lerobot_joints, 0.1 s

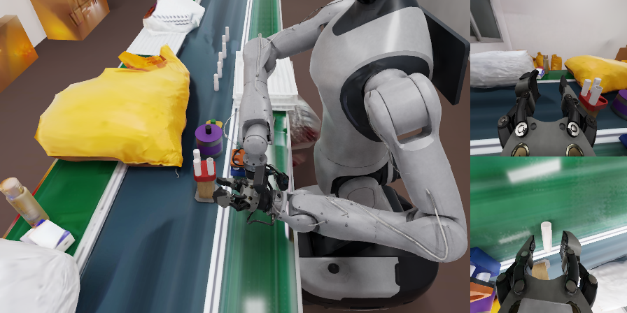R joints -12 -92 -24 -79 -92 -50 14, 294 139 37, 3 27 -96, 17 95 27, 50. L joints 109 -52 -72 -112 59 19 35, 399 254 269, 96 -15 25, -15 -99 -1, 38. Camera 357 755 919, 0 -69 -73, -100 1 0
{"right_j1.pos": -11.7, "right_j2.pos": -91.7, "right_j3.pos": -23.6, "right_j4.pos": -79.0, "right_j5.pos": -92.5, "right_j6.pos": -49.6, "right_j7.pos": 14.4, "right_grip.pos": 41, "left_j1.pos": 109.0, "left_j2.pos": -51.5, "left_j3.pos": -72.0, "left_j4.pos": -112.2, "left_j5.pos": 59.5, "left_j6.pos": 18.6, "left_j7.pos": 34.7, "left_grip.pos": 31}

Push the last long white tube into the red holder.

{"right_j1.pos": -11.3, "right_j2.pos": -95.1, "right_j3.pos": -28.3, "right_j4.pos": -74.6, "right_j5.pos": -91.8, "right_j6.pos": -46.3, "right_j7.pos": 12.5, "right_grip.pos": 41, "left_j1.pos": 109.0, "left_j2.pos": -51.5, "left_j3.pos": -72.0, "left_j4.pos": -112.3, "left_j5.pos": 59.5, "left_j6.pos": 18.6, "left_j7.pos": 34.7, "left_grip.pos": 32}
